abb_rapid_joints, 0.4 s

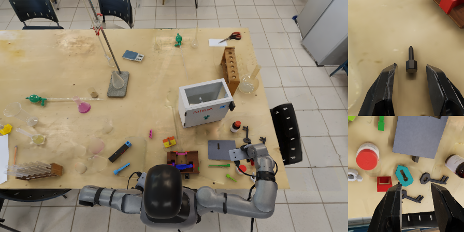R joints -86 -117 88 0 13 -22 64, 222 -349 166, 26 -3 -97, 95 20 25, 31. L joints -27 86 -108 -45 -36 -18 53, 127 108 13, 67 -39 -63, -50 -86 0, 30. Camera -12 -25 1024, 44 1 -90, 0 -100 -1
T_ROB_R: MoveAbsJ [-86.0,-117.3,87.7,0.4,12.9,-21.7,63.6], vmax, fine, tool0;
T_ROB_R: g_MoveTo 31.3;
T_ROB_L: MoveAbsJ [-26.8,85.7,-107.5,-44.7,-36.3,-17.6,53.4], vmax, fine, tool0;
T_ROB_L: g_MoveTo 30.0;

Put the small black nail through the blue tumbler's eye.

T_ROB_R: g_MoveTo 30.8;
T_ROB_L: MoveAbsJ [-26.8,85.9,-107.5,-44.7,-36.4,-17.6,53.3], vmax, fine, tool0;
T_ROB_L: g_MoveTo 0.0;
